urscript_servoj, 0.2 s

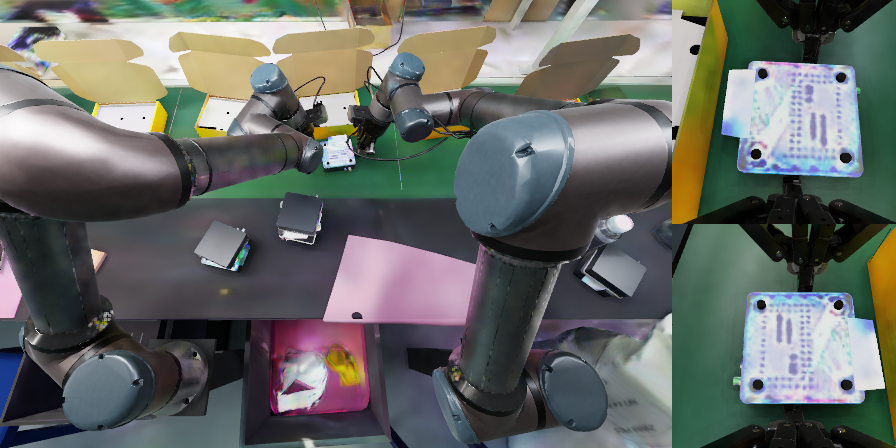R joints 99 -52 90 -128 -71 92, 631 -65 15, -4 31 -95, 99 13 0, 0. L joints 57 -53 95 -143 -104 -132, 625 67 11, 3 -30 -95, -99 -14 1, 0. Camera 72 5 750, 39 0 -92, 0 -100 0
servoj([1.7278, -0.9122, 1.5629, -2.2296, -1.2471, 1.6097]) # right
rq_move(254) # right
servoj([0.9949, -0.9213, 1.6520, -2.5020, -1.8116, -2.2989]) # left
rq_move(254) # left

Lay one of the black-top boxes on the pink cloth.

servoj([1.7264, -0.9583, 1.5725, -2.1927, -1.2474, 1.6095]) # right
rq_move(255) # right
servoj([0.9983, -0.9783, 1.6692, -2.4675, -1.8133, -2.2957]) # left
rq_move(255) # left
